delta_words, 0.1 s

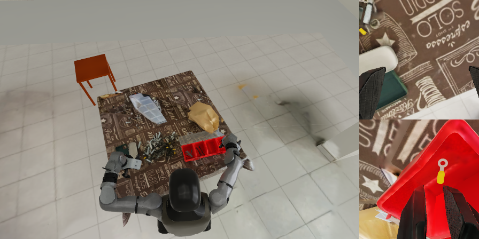R 281 1081 487, -3 96 27, -61 20 -77, 17. L -266 997 294, 17 98 -2, -11 0 -99, 81. Camera 1126, 0 85 53, 100 0 0

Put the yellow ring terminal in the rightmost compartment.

R right 6 up 55 near 21 tipnear 1 close 1 L right 0 tipaway 0 open 1
